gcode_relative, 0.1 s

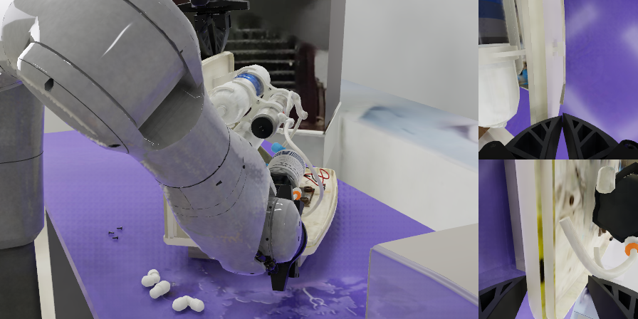R 403 -212 59, 63 64 -45, 26 38 89, 49. L 430 184 298, 9 -1 -100, -74 67 -8, 11. Camera -54 -954 468, 41 86 -31, 90 -43 1

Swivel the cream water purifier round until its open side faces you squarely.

T1 G91 G1 X-5.2 Y0.7 Z0.3 A0.1 B-0.1 C-1.6 S44.0
T2 G91 G1 X5.4 Y-0.4 Z-0.2 A-0.1 B-0.2 C-1.6 S0.0
